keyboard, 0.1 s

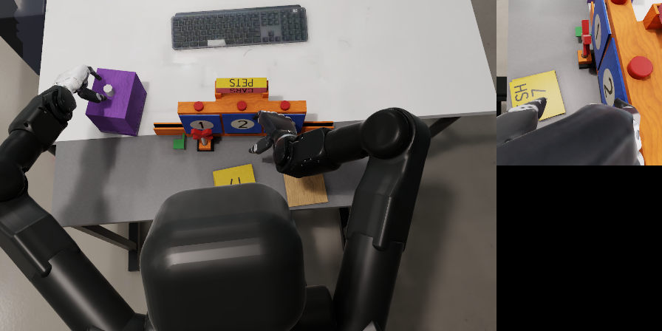R -4 992 400, -62 78 6, 10 0 100, 77, tips -22 72 170, -24 160 175, -27 102 120, -46 104 116, -64 103 111. L -395 981 526, 38 92 14, -35 0 94, 51, tips -6 82 167, -6 149 177, 7 100 122, 26 105 118, 44 108 116. Camera 1146, -2 95 31, 100 2 0

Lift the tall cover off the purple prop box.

R> x3 L> x3
